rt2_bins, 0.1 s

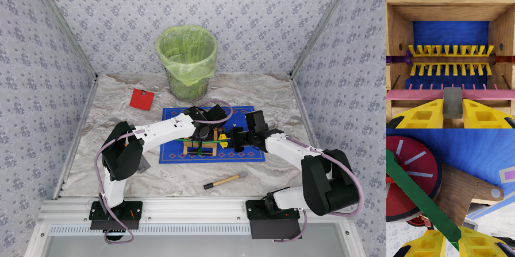R 267 -124 87, 24 70 -67, -92 -6 -40, 10. L 294 -32 97, 37 -4 -93, -6 -100 2, 15. Camera -112 -2 853, 50 0 -87, 0 -100 -1

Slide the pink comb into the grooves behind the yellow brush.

0 128 128 128 128 128 128 255 128 128 128 128 128 129 255
